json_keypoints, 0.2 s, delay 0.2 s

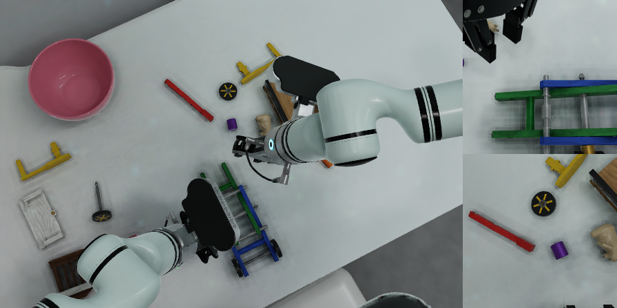R 346 -92 65, 27 20 -94, -61 -72 -33, 28. L 270 22 27, 7 -36 -93, -100 2 -9, 11. Camera 171 35 949, 21 -11 -97, -47 -88 0
{"right": {"points": [313.7, -115.7, 178.3, 360.2, -74.5, 73.0, 331.3, -108.9, 57.5]}, "left": {"points": [260.8, 65.4, 138.7, 254.0, 22.0, 25.9, 285.1, 21.4, 28.6]}}

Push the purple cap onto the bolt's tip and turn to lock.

{"right": {"points": [324.6, -105.9, 175.1, 371.7, -79.7, 65.2, 350.6, -121.9, 56.6]}, "left": {"points": [260.6, 65.5, 138.6, 259.6, 21.9, 26.4, 279.5, 21.5, 28.2]}}
